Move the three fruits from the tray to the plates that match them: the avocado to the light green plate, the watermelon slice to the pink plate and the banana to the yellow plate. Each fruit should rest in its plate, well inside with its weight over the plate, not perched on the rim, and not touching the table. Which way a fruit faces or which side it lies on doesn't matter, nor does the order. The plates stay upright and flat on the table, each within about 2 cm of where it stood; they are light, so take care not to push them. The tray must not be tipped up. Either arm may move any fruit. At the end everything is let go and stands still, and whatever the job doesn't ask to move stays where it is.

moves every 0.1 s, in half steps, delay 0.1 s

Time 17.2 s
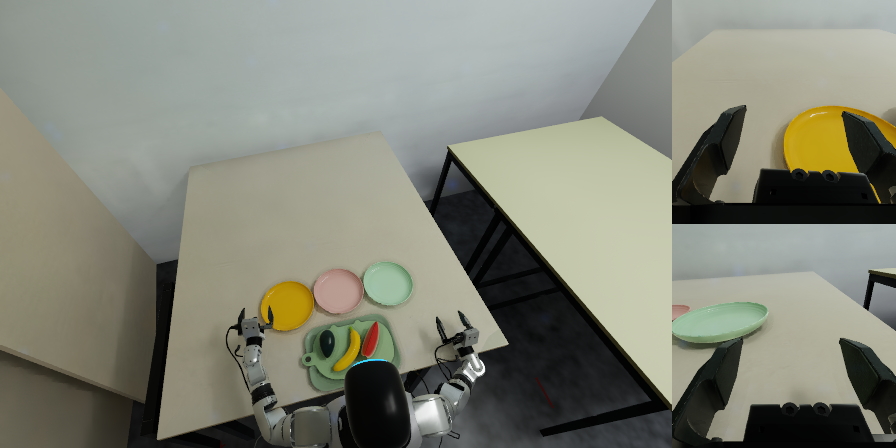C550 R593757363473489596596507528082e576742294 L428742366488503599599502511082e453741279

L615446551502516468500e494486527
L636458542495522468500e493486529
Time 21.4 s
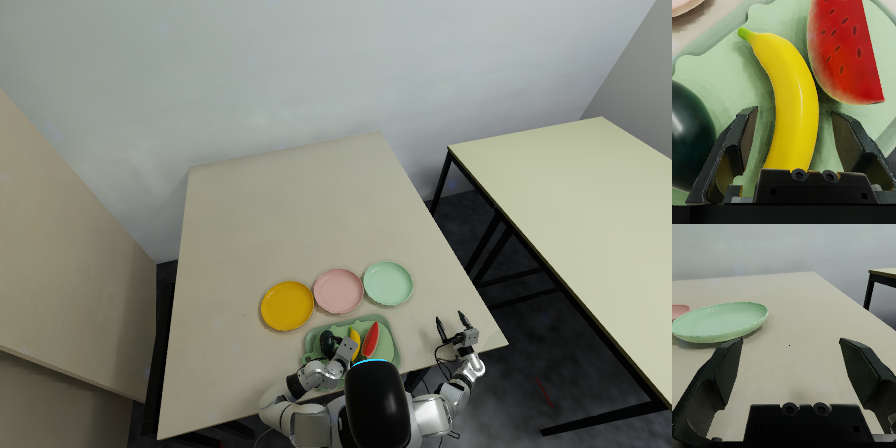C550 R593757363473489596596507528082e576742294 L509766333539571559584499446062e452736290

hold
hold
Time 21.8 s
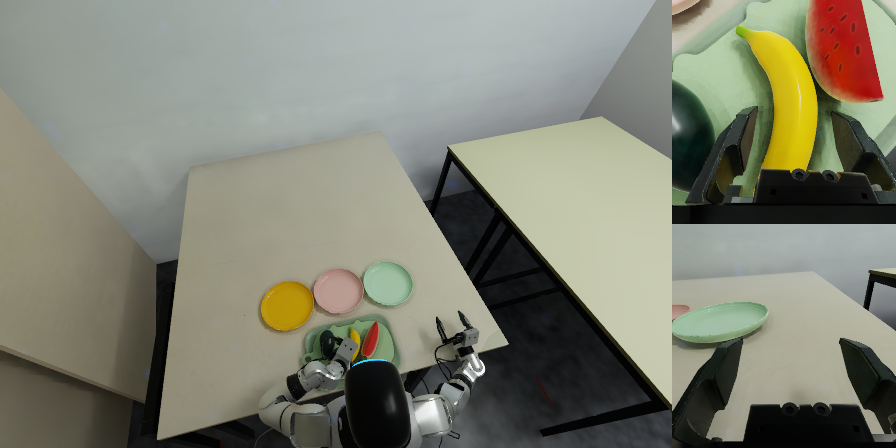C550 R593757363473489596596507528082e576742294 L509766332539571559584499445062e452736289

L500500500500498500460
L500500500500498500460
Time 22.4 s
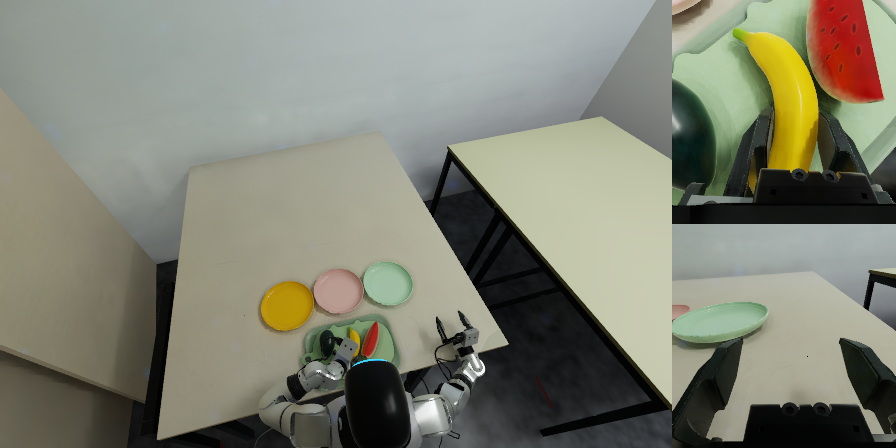C550 R593757363473489596596507528082e576742294 L509766332538571559584500446034e452737289

hold
L499486502
L497474501
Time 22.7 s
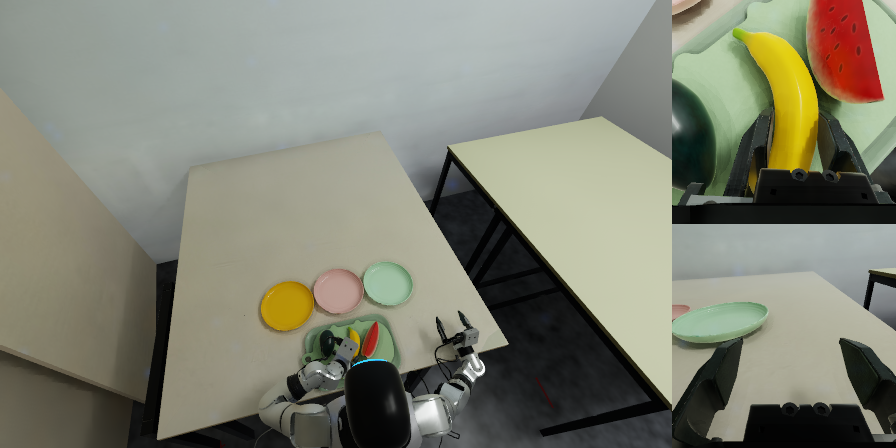C550 R593757363473489596596507528082e576742294 L509766332538571559584500446034e452737290

L490454508
L483444515
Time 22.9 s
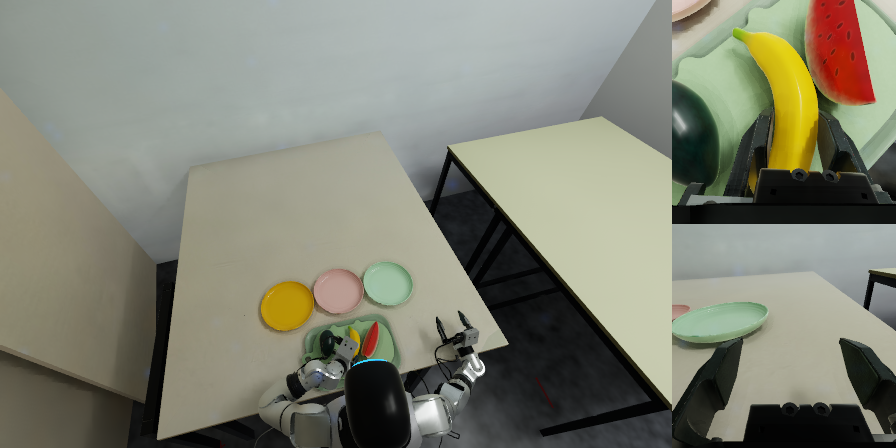C550 R593757363473489596596507528082e576742294 L508763333538571559584500446034e452735291

L476444518
L475452519
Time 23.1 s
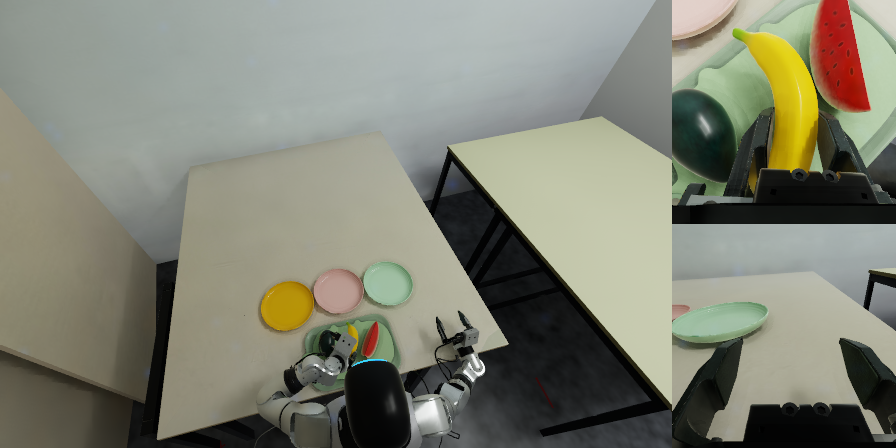C550 R593757363473489596596507528082e576742294 L507758334538571559584500446034e450732293

L481470514
L492486509
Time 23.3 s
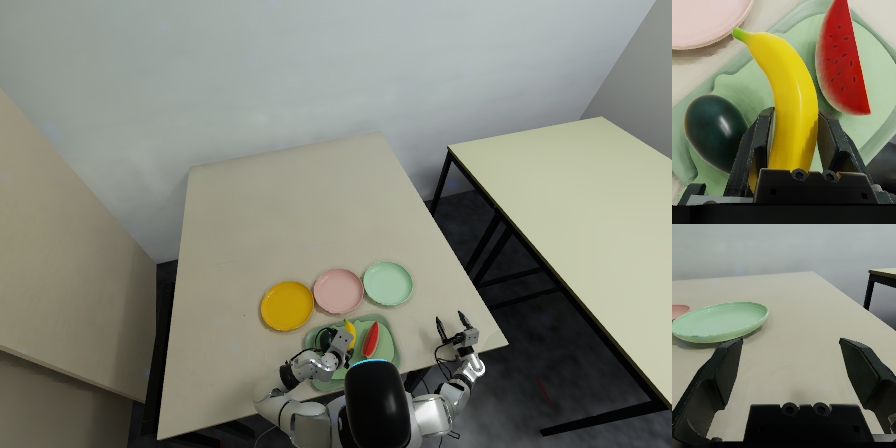C550 R593757363473489596596507528082e576742294 L504754336538571559584500446034e448729295

L497496505
L496496507
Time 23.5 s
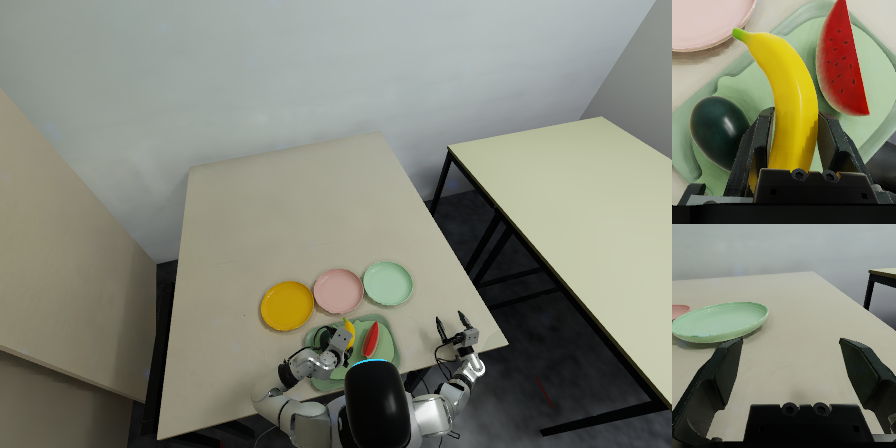C550 R593757363473489596596507528082e576742294 L504754336539571559584499446034e448729295

L497496505
L497498505
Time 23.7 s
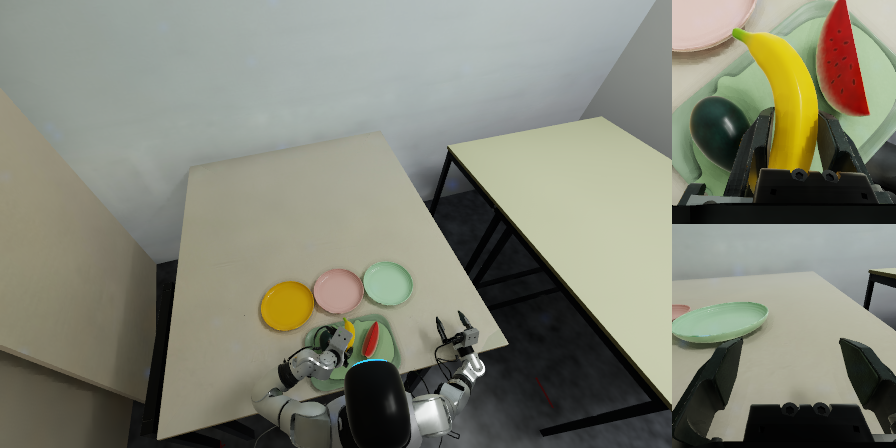C550 R593757363473489596596507528082e576742294 L504754336539571559584499446034e448729295

L497498505
L498498503
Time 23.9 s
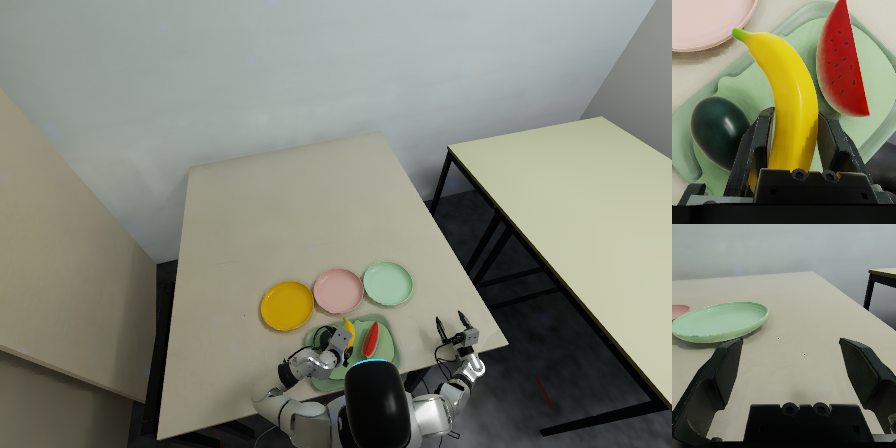C550 R593757363473489596596507528082e576742294 L504754336539571559584499446034e448729295

hold
hold
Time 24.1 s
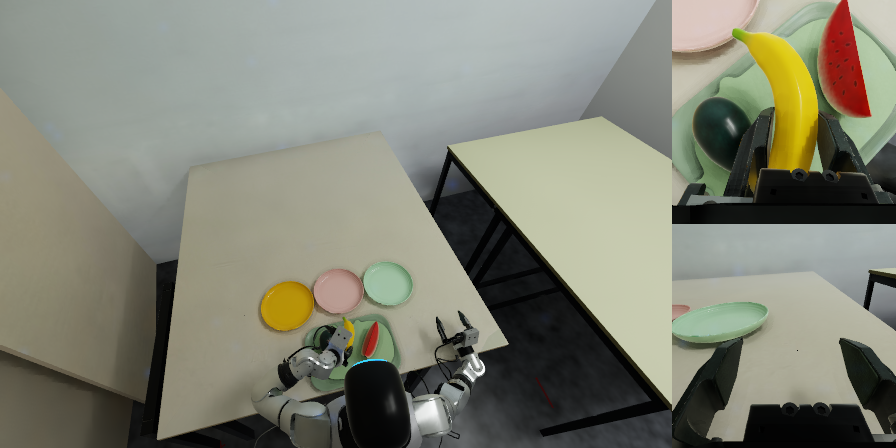C550 R593757363473489596596507528082e576742294 L504754336538571559584499446034e448728295

hold
L475486519504494498490
L450472538508490496490
L420456561512482493490
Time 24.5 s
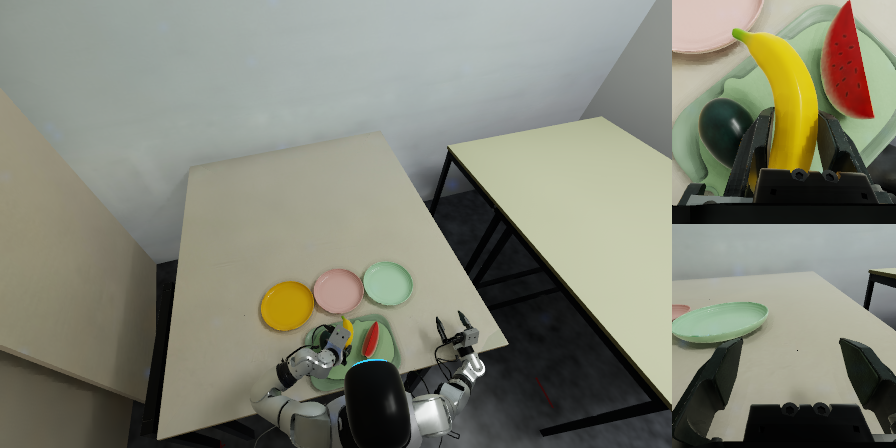C550 R593757363473489596596507528082e576742294 L501752338538570560585499447034e447727294

L408446575516480491490
L397448585520476489490
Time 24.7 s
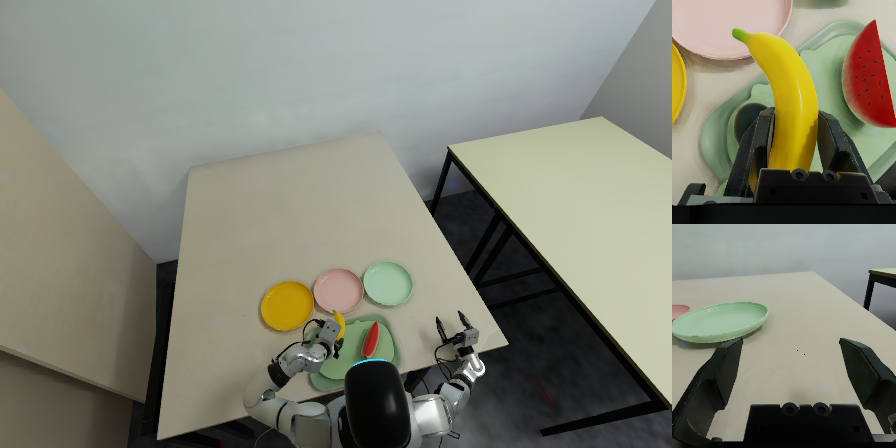C550 R593757363473489596596507528082e576742294 L494749343536568564588499452034e443724291

L391456586521476490490
L384478588509476497490
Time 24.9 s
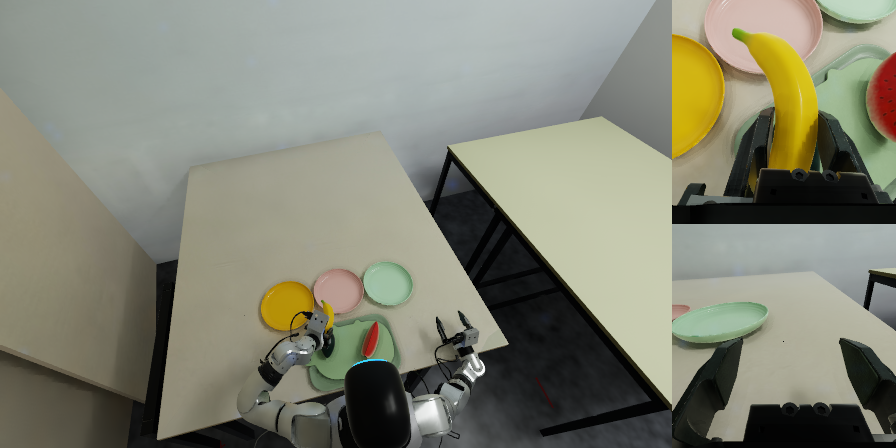C550 R593757363473489596596507528082e576742294 L486745350534564569591498458034e441721289

L381492590498476503490
L380518588487476505490
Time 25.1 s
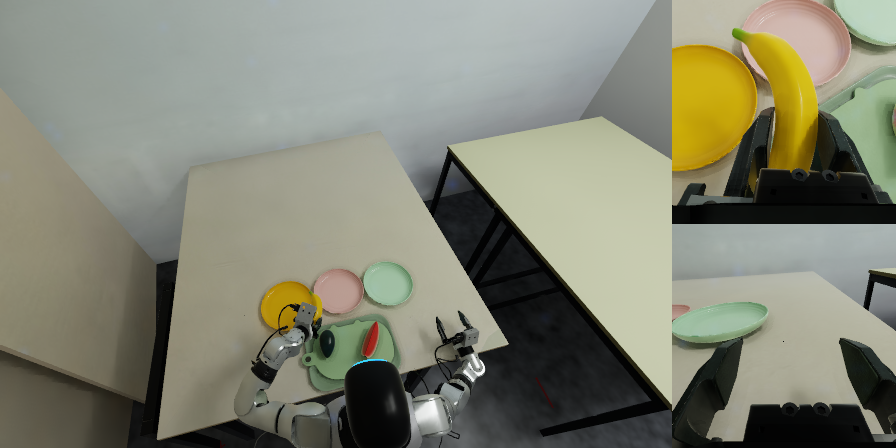C550 R593757363473489596596507528082e576742294 L476742358530561573593498464034e441719289

L378546579478478507490
L392574570477480509490
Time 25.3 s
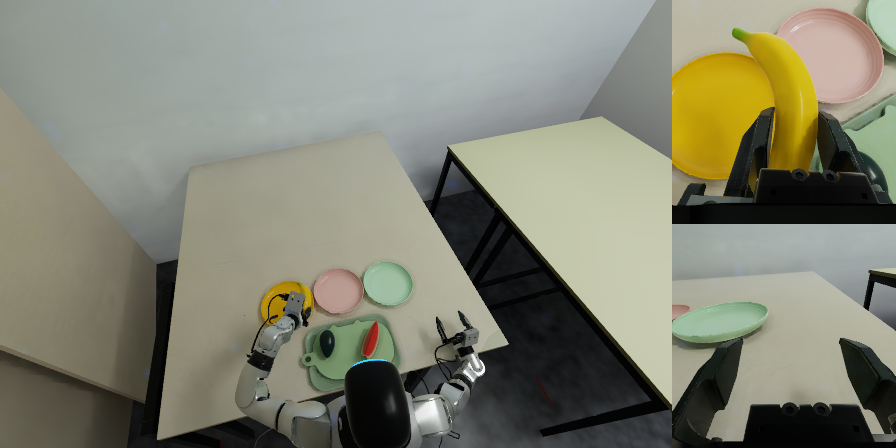C550 R593757363473489596596507528082e576742294 L464744368524565572596497471034e442716295

L402590562479480510490
L433592542487486508490
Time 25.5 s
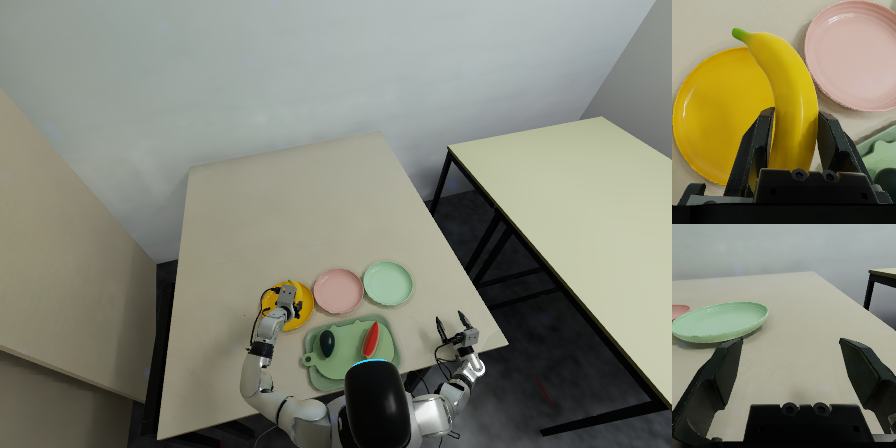C550 R593757363473489596596507528082e576742294 L458749373520569570597497475034e444716299

L452584525494492508490
L475562515501498506490
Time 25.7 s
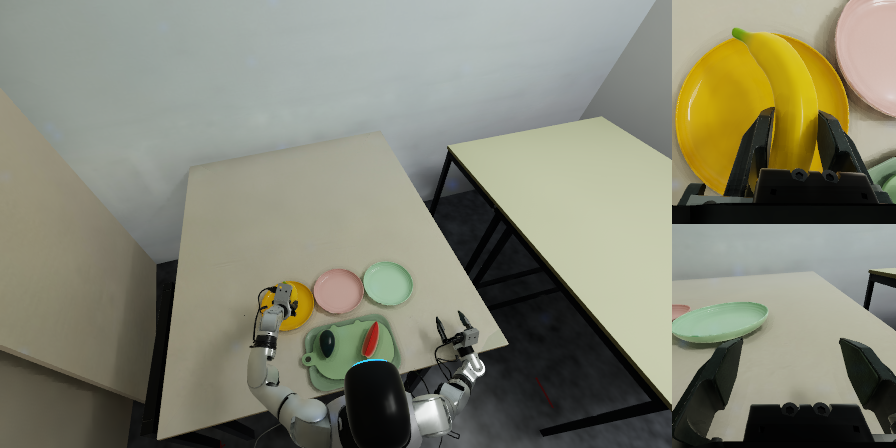C550 R593757363473489596596507528082e576742294 L453758376517572567598497479034e447717303

L486546510
L491532506
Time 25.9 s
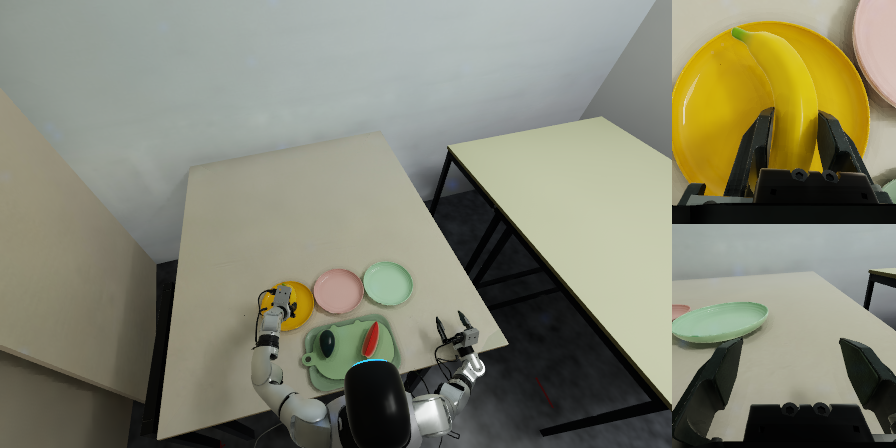C550 R593757363473489596596507528082e576742294 L452763377516572568598498480034e449719304

L495522504
L498512503
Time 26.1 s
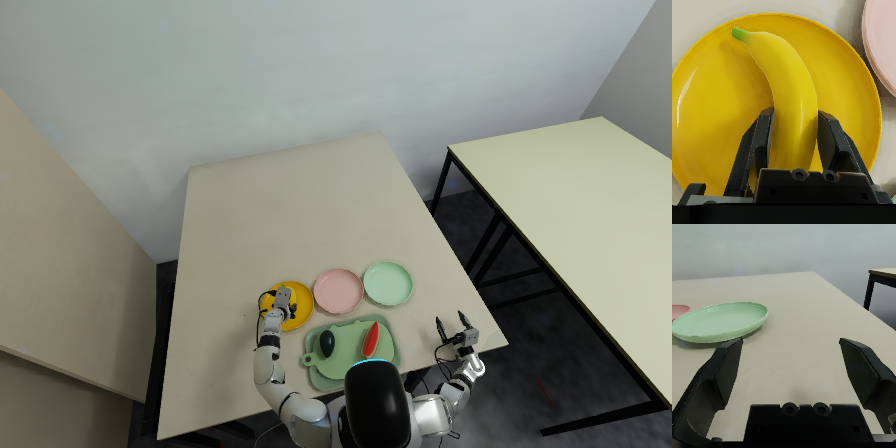C550 R593757363473489596596507528082e576742294 L452766377515572568598498480034e450720305

L499504502
hold
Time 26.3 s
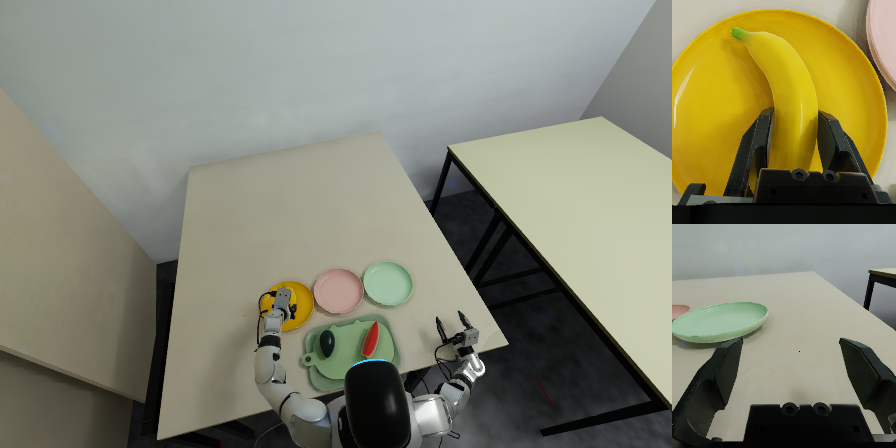C550 R593757363473489596596507528082e576742294 L451767378515572568598498480034e451721305

hold
hold
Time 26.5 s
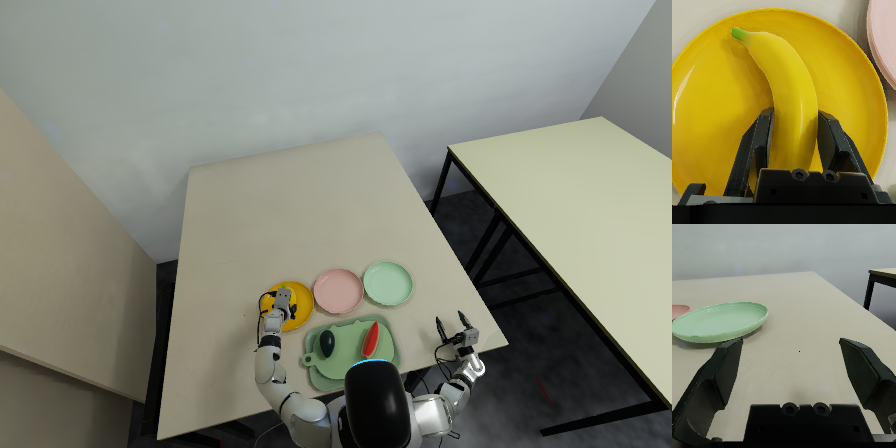C550 R593757363473489596596507528082e576742294 L451767378515572568598498480034e451721305

L499498502501502503540
L499498502501502503540
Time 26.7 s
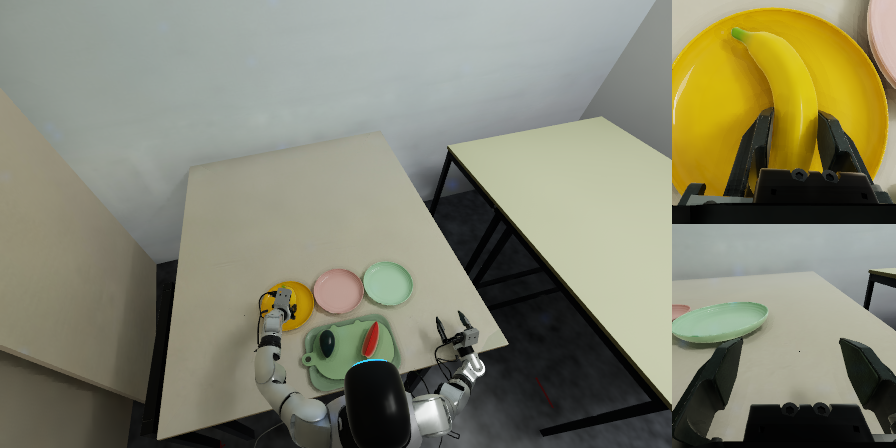C550 R593757363473489596596507528082e576742294 L451767377515572568598498480037e451721305

L499498502499502502540
L499498502499500502521
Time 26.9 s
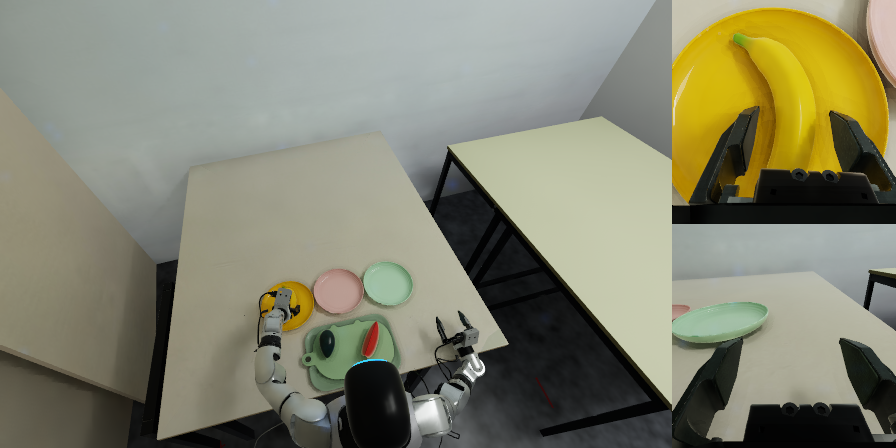C550 R593757363473489596596507528082e576742294 L451767378515572568598499479067e451721305

L499498502500500500507
hold
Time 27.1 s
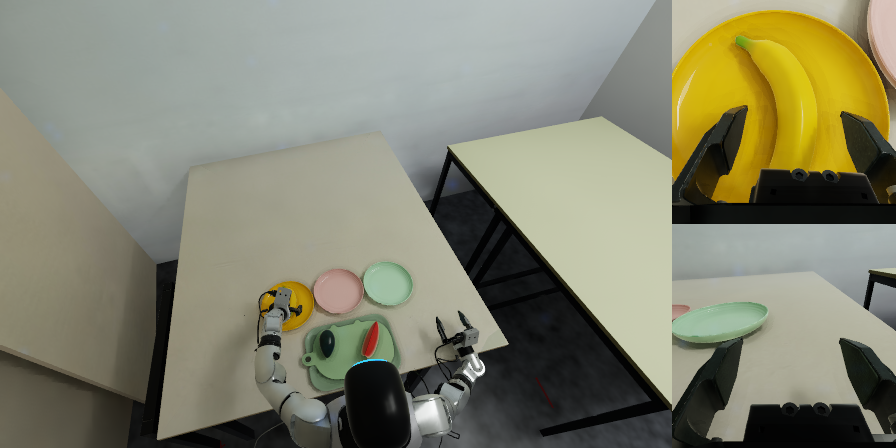C550 R593757363473489596596507528082e576742294 L451767378515572568598499479080e451720305

hold
hold
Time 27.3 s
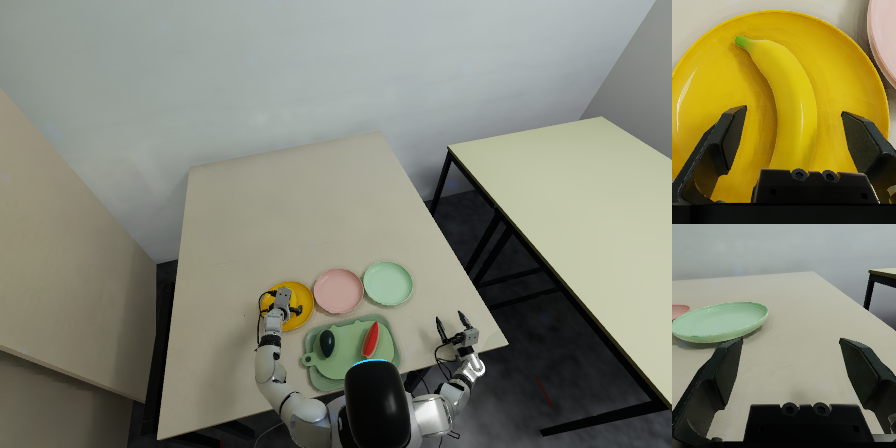C550 R593757363473489596596507528082e576742294 L451767378515572568598499479081e451720305

hold
L500466490
L497432479500504500500
L537406470502514497500
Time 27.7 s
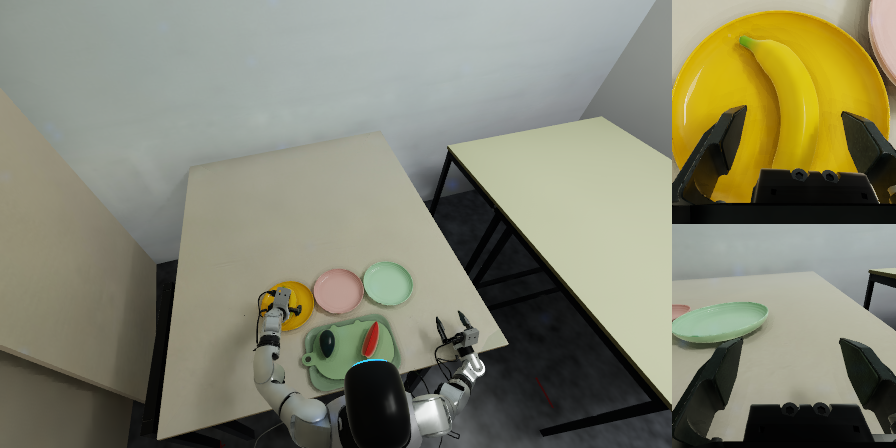C550 R593757363473489596596507528082e576742294 L450764377514572568598501479081e449719304

L578404464503522495500
L623420465504530493500
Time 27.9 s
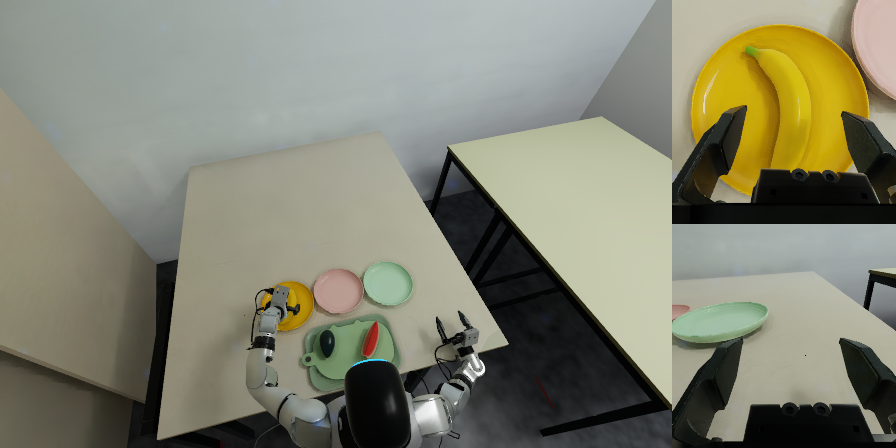C550 R593757363473489596596507528082e576742294 L452756374516572568597502475081e446716301

L641442463504534493500
L647462457504534493500
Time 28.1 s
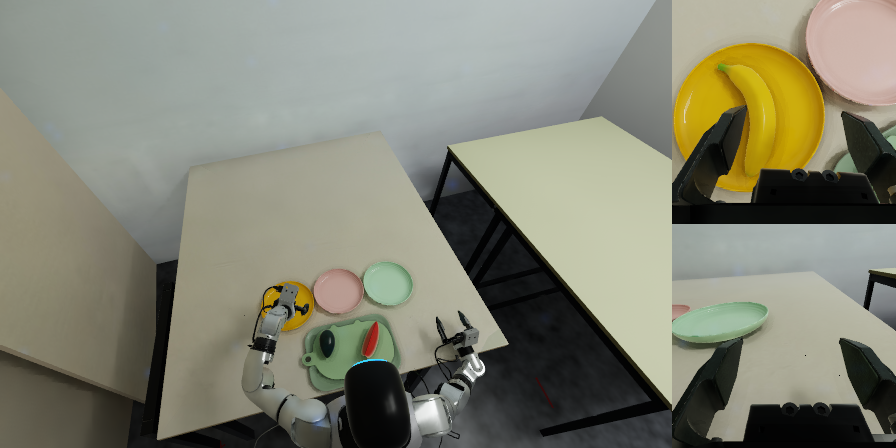C550 R593757363473489596596507528082e576742294 L463749372523571567594501466081e445715300

L646468452504534493500
L640482436503532495500
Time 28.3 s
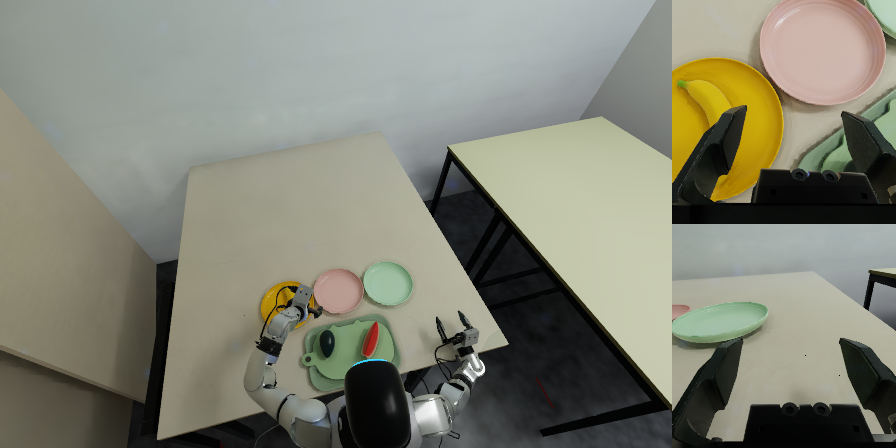C550 R593757363473489596596507528082e576742294 L477746368531569565590500456081e446716301

L633494426505528496500
L626508414505526496500
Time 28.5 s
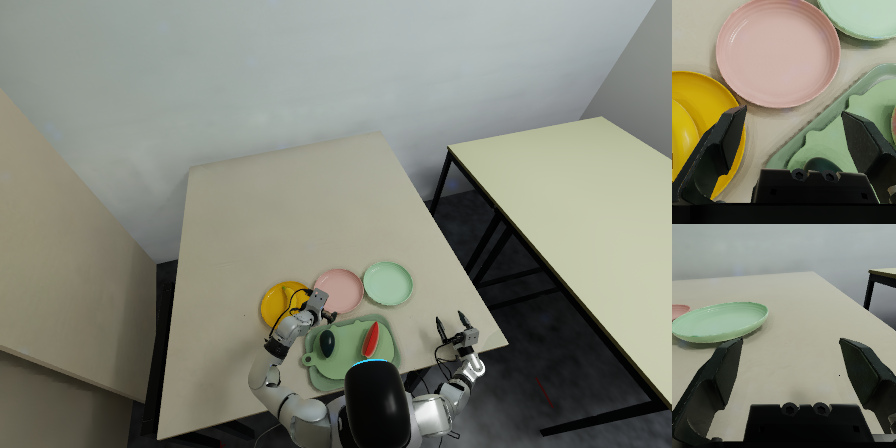C550 R593757363473489596596507528082e576742294 L489745363538568562585500448081e448719302

L621516408505526496500
L613520405504524498500
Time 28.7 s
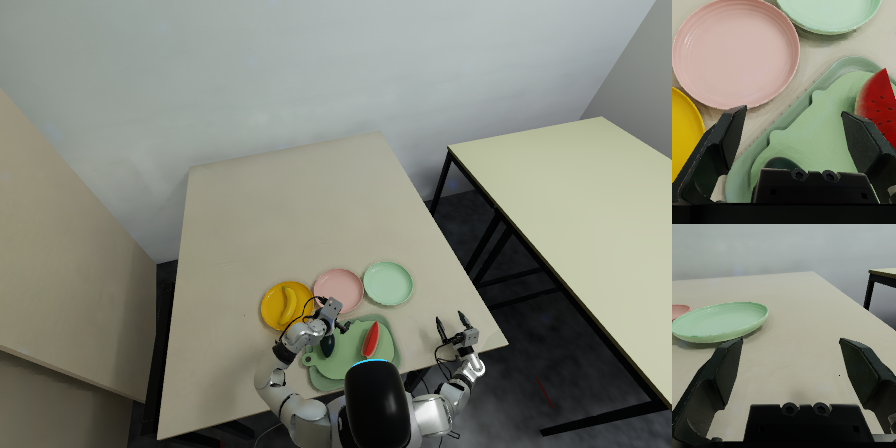C550 R593757363473489596596507528082e576742294 L501746355544567560581500441081e450723303

L611524404502524497500
L591522419501520498500
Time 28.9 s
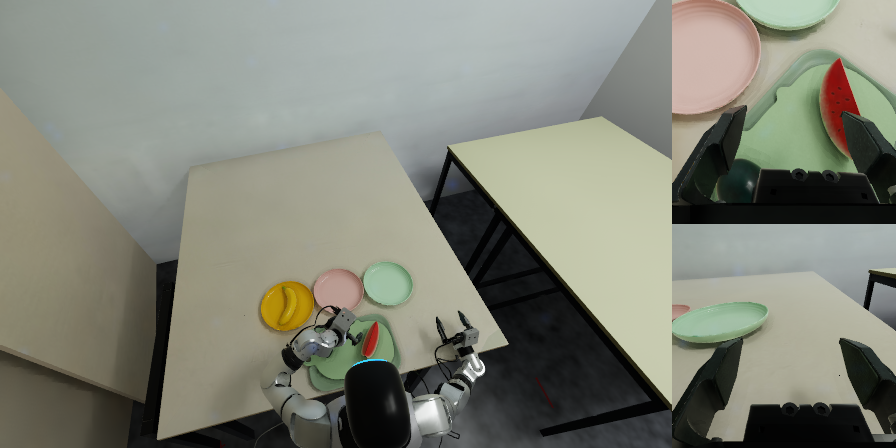C550 R593757363473489596596507528082e576742294 L511748347549565558576501435081e454727303

L572522433500516500500
L539514461498508499500
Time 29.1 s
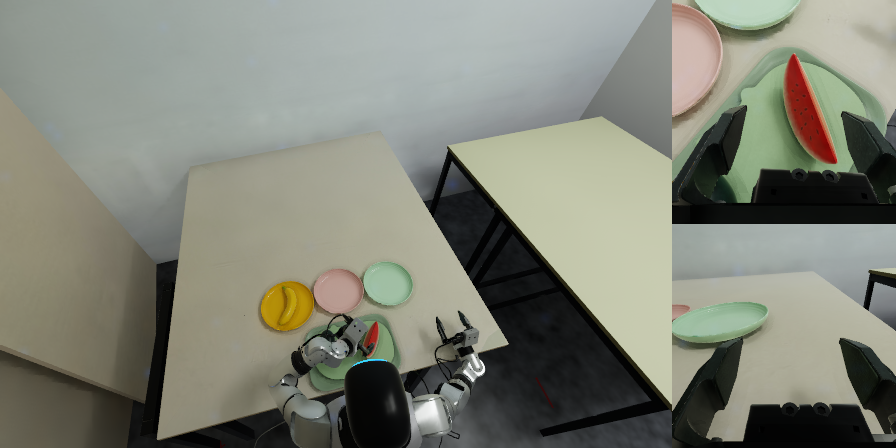C550 R593757363473489596596507528082e576742294 L519749341552564556572502430081e458731304

L516510480
L503506492
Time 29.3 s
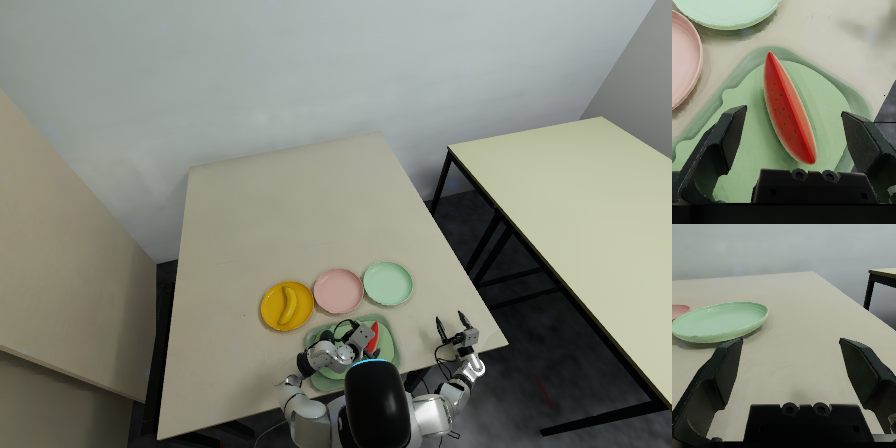C550 R593757363473489596596507528082e576742294 L523750338554564554570502429081e460732304

L502504494
L502504494
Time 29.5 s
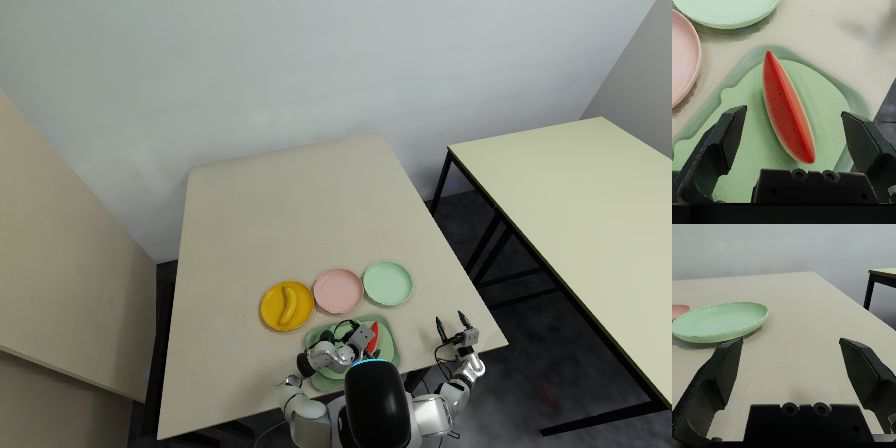C550 R593757363473489596596507528082e576742294 L523750338554564554570501429081e460732304

L502504494
L501502496
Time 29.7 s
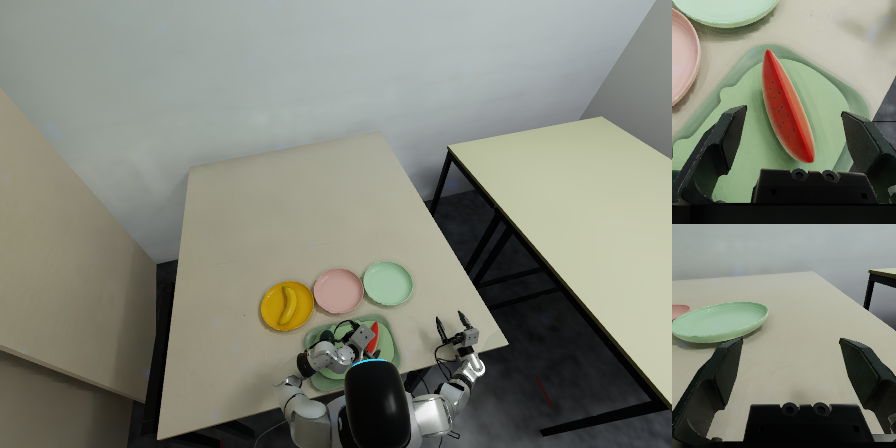C550 R593757363473489596596507528082e576742294 L523751338554565554570501429081e460733304

hold
hold
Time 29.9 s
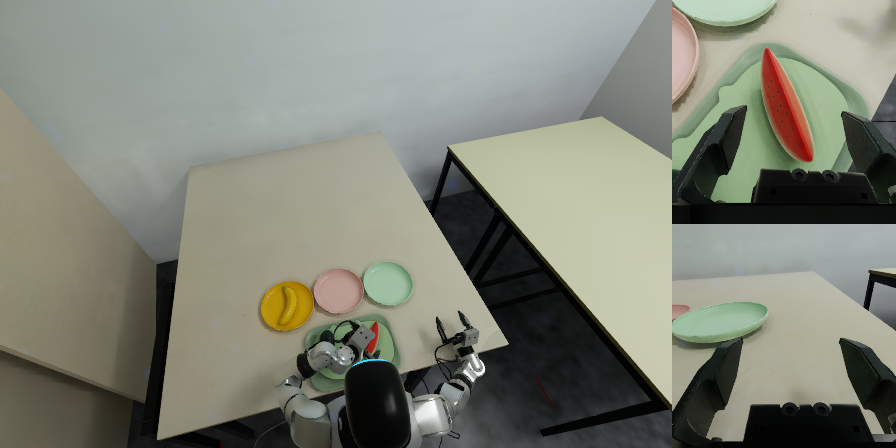C550 R593757363473489596596507528082e576742294 L523751337554565554570501429081e460733304

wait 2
L499518497500484500493
L499538494500468500493
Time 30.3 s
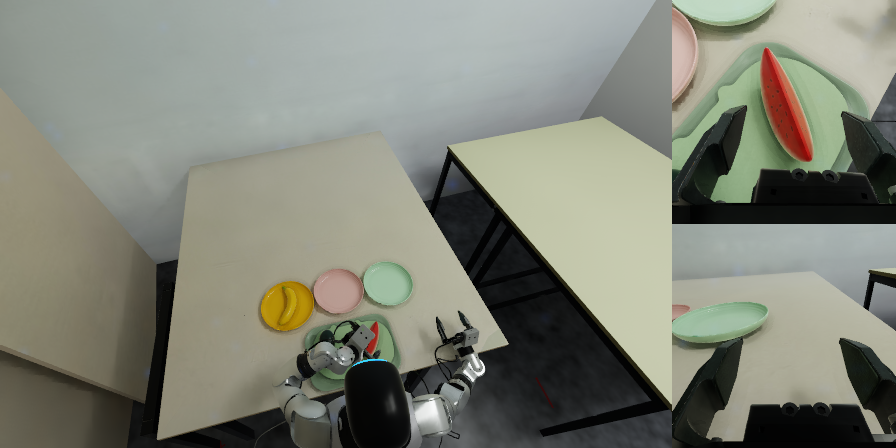C550 R593757363473489596596507528082e576742294 L522751337553565554571500430080e460734303

L500552493501460498500
L497554501504458501500
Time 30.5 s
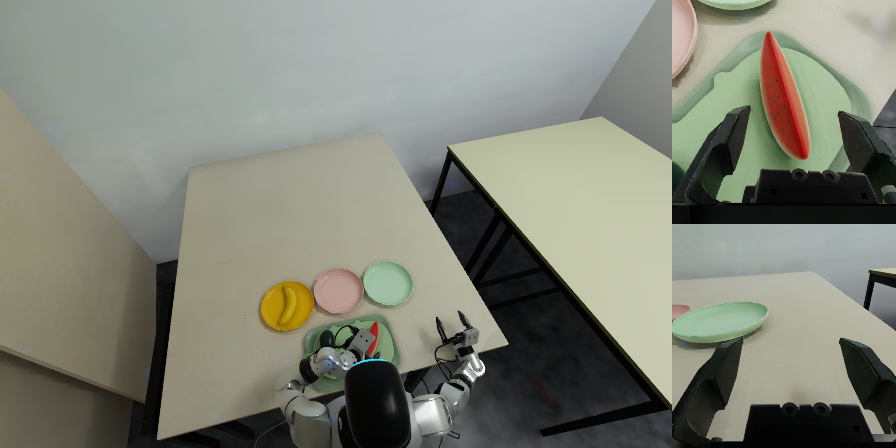C550 R593757363473489596596507528082e576742294 L523756336548566558578498437075e462738300

L498550506506472502500
L500546510505486503500
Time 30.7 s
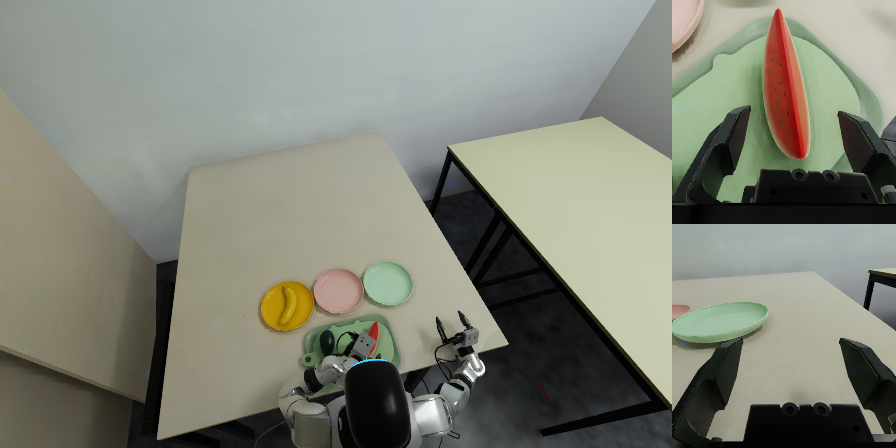C550 R593757363473489596596507528082e576742294 L523760335541565564585498447075e465742296

L503536509505494503500
L503530507
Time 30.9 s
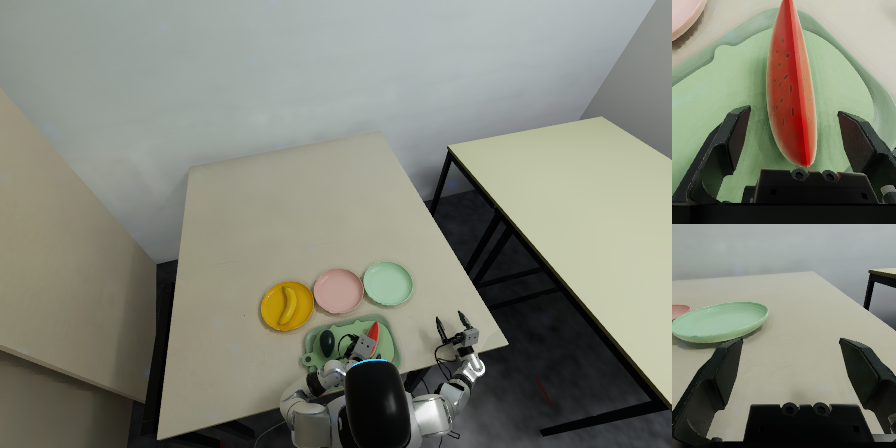C550 R593757363473489596596507528082e576742294 L522764336538565566587500451075e465743294

L503518502
L503508499
